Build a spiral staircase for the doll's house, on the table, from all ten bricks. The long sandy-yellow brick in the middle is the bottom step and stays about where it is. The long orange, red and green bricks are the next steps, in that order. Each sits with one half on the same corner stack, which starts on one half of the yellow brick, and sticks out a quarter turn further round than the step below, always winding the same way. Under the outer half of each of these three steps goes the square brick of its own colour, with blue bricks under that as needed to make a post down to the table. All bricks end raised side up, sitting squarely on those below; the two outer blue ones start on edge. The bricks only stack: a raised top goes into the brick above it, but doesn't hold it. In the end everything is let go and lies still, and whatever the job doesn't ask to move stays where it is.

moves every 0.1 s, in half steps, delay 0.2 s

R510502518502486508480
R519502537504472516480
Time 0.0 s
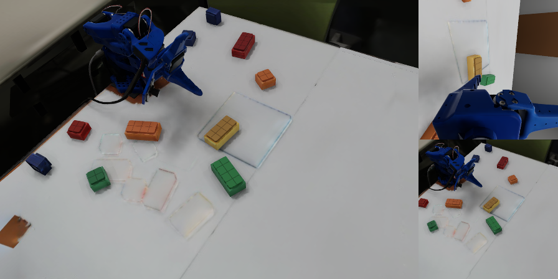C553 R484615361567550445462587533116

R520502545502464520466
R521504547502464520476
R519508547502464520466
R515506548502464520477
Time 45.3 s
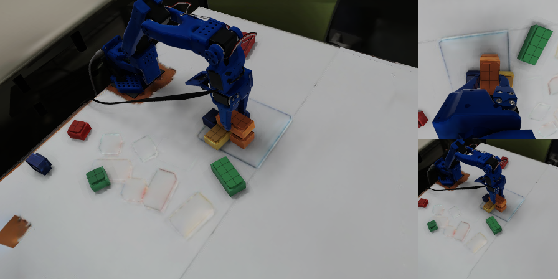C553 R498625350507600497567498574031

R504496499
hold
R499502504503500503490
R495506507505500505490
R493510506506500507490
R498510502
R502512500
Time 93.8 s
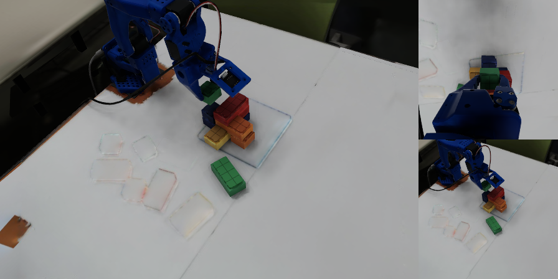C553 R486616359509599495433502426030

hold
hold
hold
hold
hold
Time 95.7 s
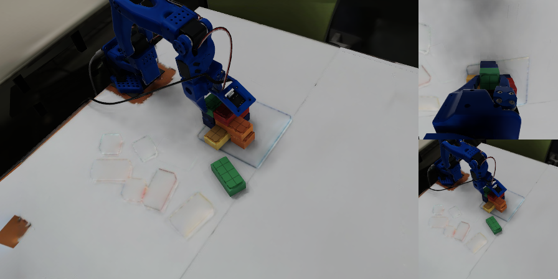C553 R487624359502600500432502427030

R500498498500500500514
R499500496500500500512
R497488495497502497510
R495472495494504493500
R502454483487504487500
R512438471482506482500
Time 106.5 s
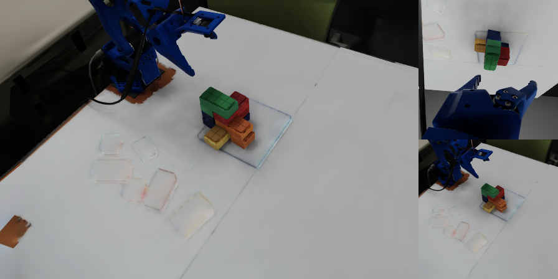C553 R486599357543582462446490416082

R536474451472486494513
R525482466483492496509
R523484464481492498515
R536474449470486496513
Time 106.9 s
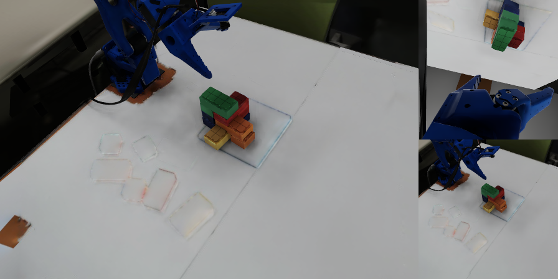C553 R492596351549575455453480414095

R539474444469486497516
R537480445467486499510
R535482445467488499506
R532482444467490499500
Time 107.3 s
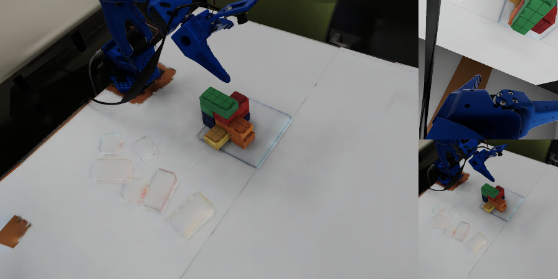C553 R500590341557561445462461416114

R533484445465490500500
R529486446466492502500
R526488449466492502500
R526490449464494502500
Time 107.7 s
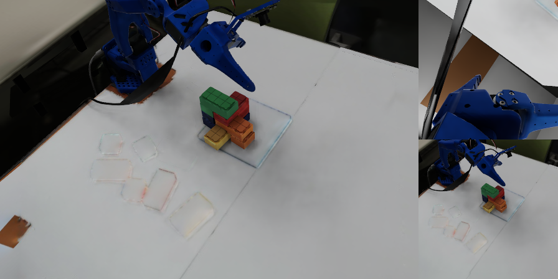C553 R508586330563545437468440426115

R524500452466494504500
R522506450466496505500
R520530451472498512500
R519552455479498515500
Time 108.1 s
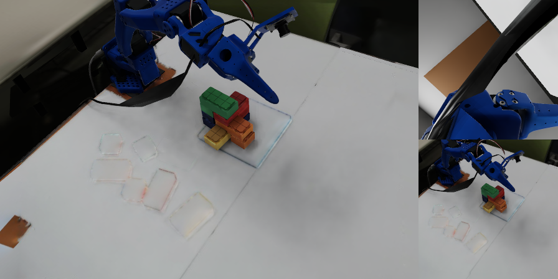C553 R513584321566528430473422444115

R511548467487500513500
R506554480501500512500
R503562487509500512500
R500574490512500516500
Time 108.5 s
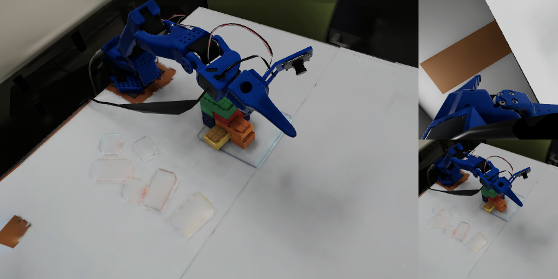C553 R517594315565527429482415451115

R498544492507500511500
R495546497510500510500
R494560501515500513500
R492572502518502516500
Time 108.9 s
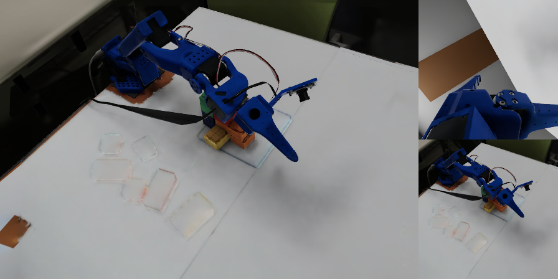C553 R518604314563536431489417446115

R492554500513502513500
R492544502510502510500
R492538502508500508500
R492536502508502508500
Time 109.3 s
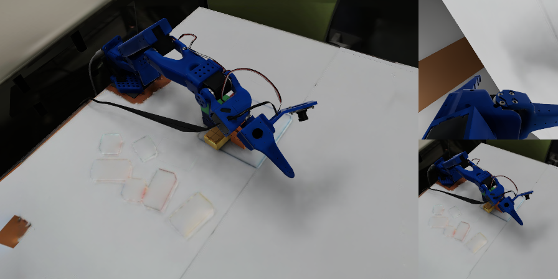C553 R517615315559549436496422438115

R492534502508500508500
R492526500508502506500
R493518497505502505500
R494518499
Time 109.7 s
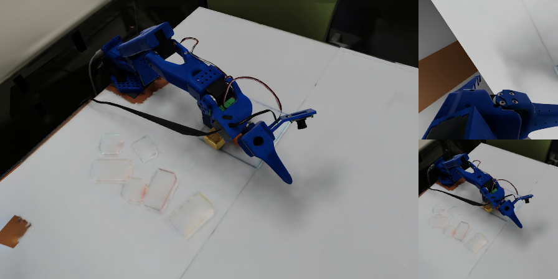C553 R516621316557555439500425433115

R494512499502502502500
R494514499503502503500
R493514497505502503500
R493512497
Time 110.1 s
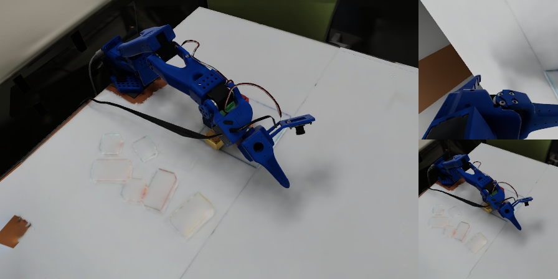C553 R516624316556557440502427432115

R494512499
R495504497
R497500497
R497500497
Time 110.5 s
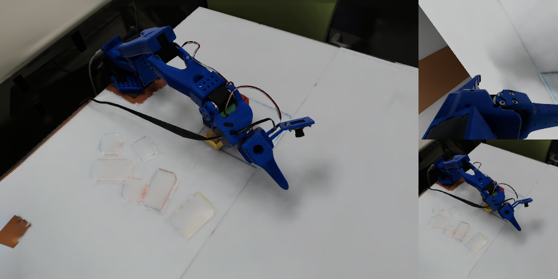C553 R516626316555559441503428431115

R497498495
R495500495
R497500497
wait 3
R497508503503500505500
R495510505506500507500
R495510505505500505500
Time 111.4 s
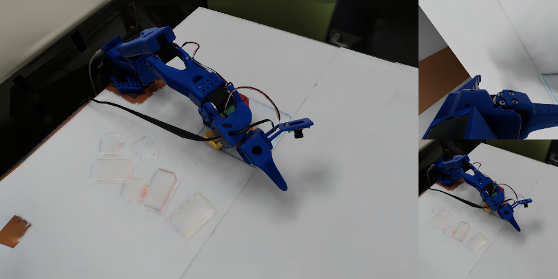C553 R515626316554560441503429430115

R497502503503500503500
R497504503
R498500502503500503500
R498500502
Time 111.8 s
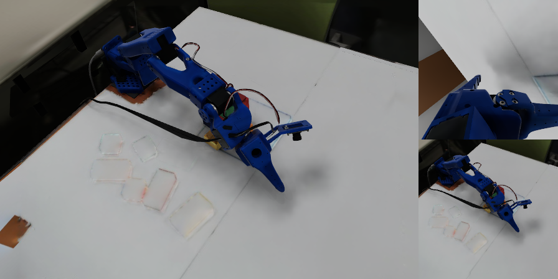C553 R514628317552563443505431428115

R500500500
hold
hold
hold
